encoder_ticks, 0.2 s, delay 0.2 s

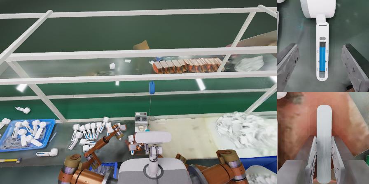R joints 158 -114 -120 -82 -18 104 44, 305 68 60, 38 3 -92, 9 -100 1, 12. L joints 23 84 -52 -110 -9 119 -67, 433 248 108, 34 6 -94, 17 -98 0, 38. Camera -113 63 1297, 65 -1 -76, -3 -100 -1
3845,748,679,1117,1845,3230,2547,12,2315,3002,1453,798,1950,3407,1285,38

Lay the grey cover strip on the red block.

3848,755,670,1121,1858,3226,2558,9,2315,3000,1449,798,1950,3408,1286,38
